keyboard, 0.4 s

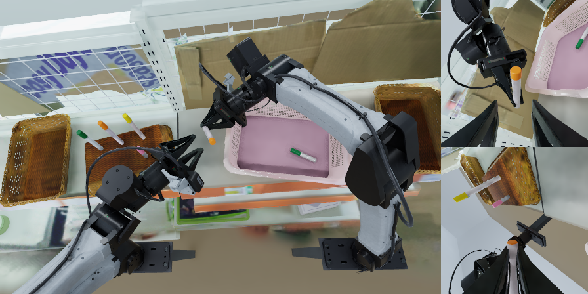R -78 572 300, -80 53 -27, 60 76 -27, 11. L -102 542 228, 71 9 70, 31 85 -42, 40. Camera 760, -7 92 38, 100 7 0

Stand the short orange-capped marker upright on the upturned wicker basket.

R> w1 x11 L> d19 f4 w17 k1 e1 l1 x1
